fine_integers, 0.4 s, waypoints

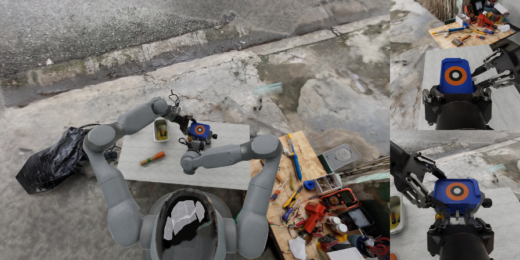R 486 -4 400, 65 -8 -75, -11 -99 1, 34. L 543 15 427, -7 -67 -74, -99 12 -2, 81. Camera 61 -6 1553, 39 2 -92, 8 -100 1
48615,-413,40050,28895,-1537,10826,3400,54293,1454,42702,16622,-18883,6716,8113

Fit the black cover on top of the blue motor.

46014,-307,40882,29114,-1455,11080,3436,54424,1486,42799,16612,-18876,6749,9660
